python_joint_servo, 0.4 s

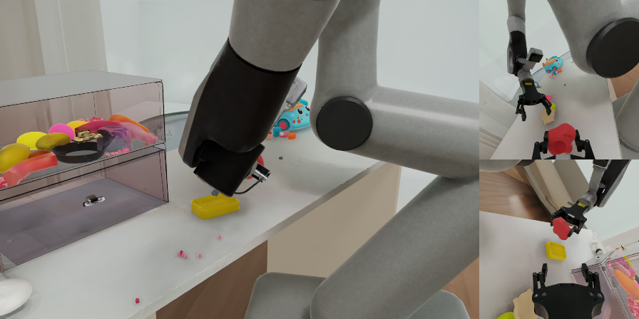R joints 55 42 -113 -87 -16 -35 -6, 226 25 101, -17 91 -37, 58 40 71, 69. L joints -14 68 80 -93 16 -44 5, 158 129 98, 9 -94 -33, -86 10 -50, 51. Camera -4 907 380, 21 -92 -33, -97 -22 0
right.servo_j([0.956, 0.736, -1.966, -1.527, -0.274, -0.614, -0.101])
right.gripper.move(0.069)
left.servo_j([-0.237, 1.183, 1.390, -1.620, 0.277, -0.772, 0.081])
left.gripper.move(0.051)

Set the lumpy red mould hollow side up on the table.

right.servo_j([1.002, 0.810, -1.987, -1.683, -0.061, -0.366, 0.100])
left.servo_j([-0.246, 1.201, 1.314, -1.689, 0.433, -0.686, -0.068])
left.gripper.move(0.040)
